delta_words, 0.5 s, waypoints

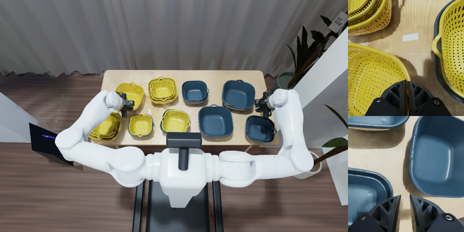R 506 1092 622, -19 94 29, 10 -28 95, 12. L -270 1160 660, 33 89 31, 6 30 -95, 2. Camera 1240, 0 89 46, 100 0 0

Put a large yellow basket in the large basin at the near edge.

R right 0 close 1 L right 5 up 75 near 4 cw 1 close 2
